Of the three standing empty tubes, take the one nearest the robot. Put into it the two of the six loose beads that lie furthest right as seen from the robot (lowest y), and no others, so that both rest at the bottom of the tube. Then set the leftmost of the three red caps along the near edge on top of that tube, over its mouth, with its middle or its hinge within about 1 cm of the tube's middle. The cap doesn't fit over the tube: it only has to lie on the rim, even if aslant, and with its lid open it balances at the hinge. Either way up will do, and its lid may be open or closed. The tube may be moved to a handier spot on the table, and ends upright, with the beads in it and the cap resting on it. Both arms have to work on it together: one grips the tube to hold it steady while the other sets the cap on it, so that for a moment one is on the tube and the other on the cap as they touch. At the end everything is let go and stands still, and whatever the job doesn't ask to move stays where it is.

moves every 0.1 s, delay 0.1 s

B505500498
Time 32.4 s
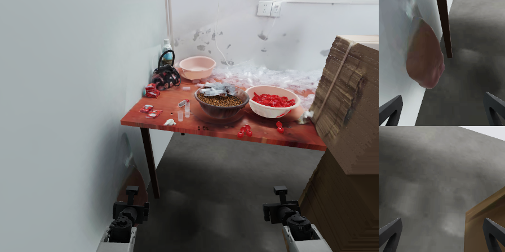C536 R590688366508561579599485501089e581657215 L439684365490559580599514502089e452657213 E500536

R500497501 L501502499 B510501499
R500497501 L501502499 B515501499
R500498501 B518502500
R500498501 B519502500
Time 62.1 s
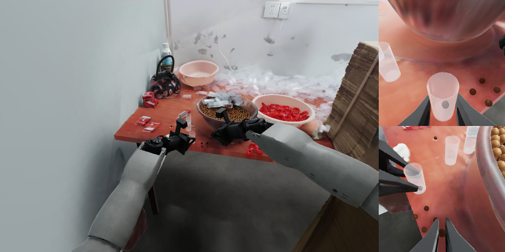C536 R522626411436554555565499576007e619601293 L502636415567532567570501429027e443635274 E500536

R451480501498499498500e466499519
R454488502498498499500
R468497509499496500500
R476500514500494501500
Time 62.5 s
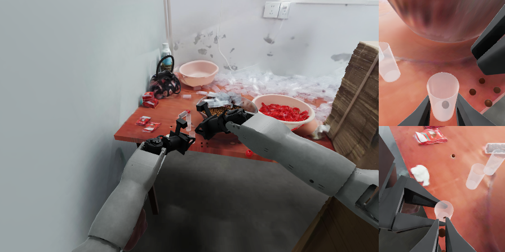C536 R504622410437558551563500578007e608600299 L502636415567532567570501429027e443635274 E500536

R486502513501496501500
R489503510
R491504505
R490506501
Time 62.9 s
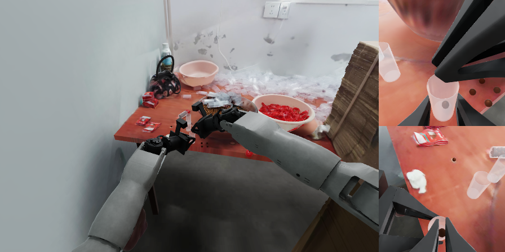C536 R501625415436559550561500579007e602598302 L502636415567532567570501429027e443635274 E500536

R494501500
R497497500
R498496500
R497496500
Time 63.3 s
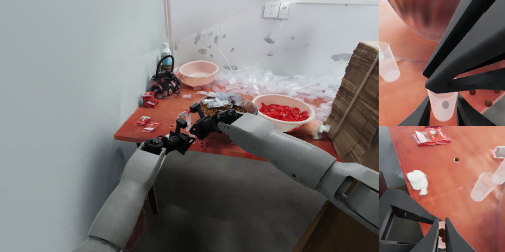C536 R499627416436558549561499580007e600599303 L502636415567532567570501429027e443635274 E500536

R497496500
R498496500
R499497499
R499498499
hold
R500499500500499500515
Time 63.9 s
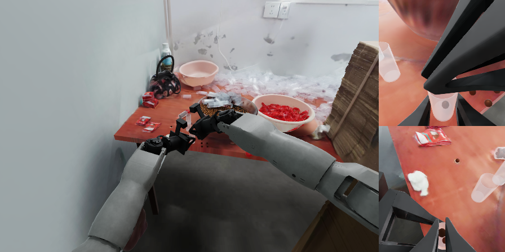C536 R499626416435558549560500580007e600599303 L502636415567532567570501429027e443635273 E500536

R500499500500499500515
R500499499499499500511
hold
R503495498
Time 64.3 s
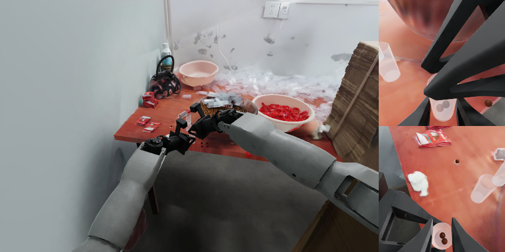C536 R499626416435558549560500580020e600598303 L502636415567532567570501429027e443635273 E500536

R507491496
R515489489
R527491487
R539496484501507500526
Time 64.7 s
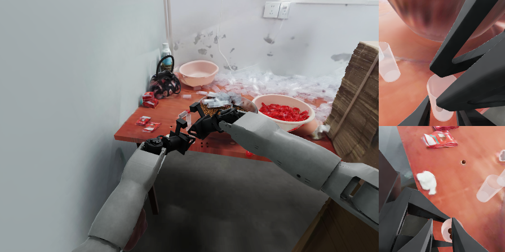C536 R500623412433558547558500582021e604599301 L502636415567532567570501429027e443635273 E500536

R545505481501513500526
R548517473500519500515
R550523469500524500500e535531457
R552523466500528500500e531533454
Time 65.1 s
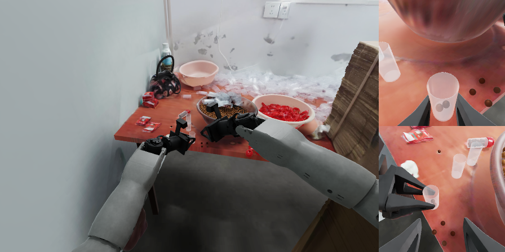C536 R517621406445555563574498567046e617604291 L502636415567532567570501429027e443635273 E500536

R552520463501528501500e526533453
R555519465501529501500e521532453
R558519464501531501500e517532453
R558520463501532501500e511532453
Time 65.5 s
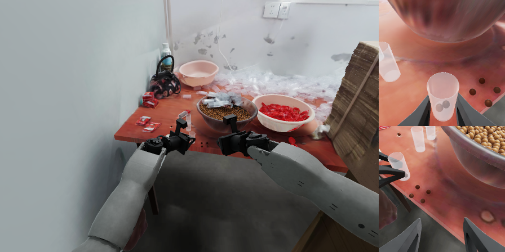C536 R535626396469553579593497538046e625615276 L502636415567532567570501429027e443635273 E500536

R555520462501531502500e505533454
R548519467501528502500e499531459
R542518472500524501500e493530464
R527520484499516501500e488525476
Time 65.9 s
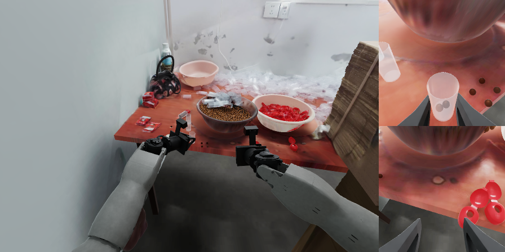C536 R554629386499550587600498502046e627625264 L502636415567532567570501429027e443635273 E500536

R509520496499508501500
R500516505500504501500
R503511510501503500500e481513498
R503506507e485511497
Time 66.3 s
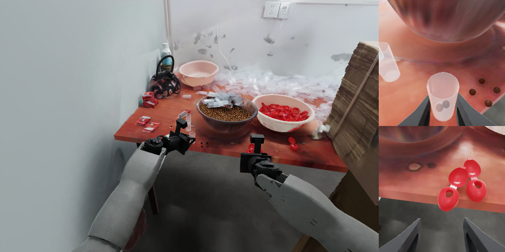C536 R559635385509550586599499490046e623631258 L502636415567532567570501429027e443635273 E500536

R499506501
R496506498
R500502500
hold
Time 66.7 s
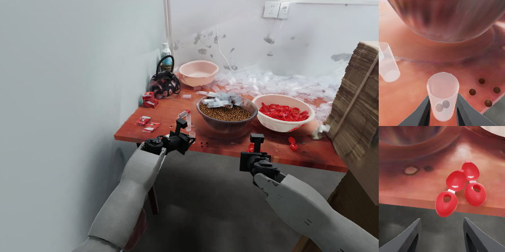C536 R559636386510549586599499488046e620634257 L502636415567532567570501429027e443635273 E500536

hold
R501500503500502500500
R501501505500504500500
R501502507500504500500e477513499
R500501508e474515497
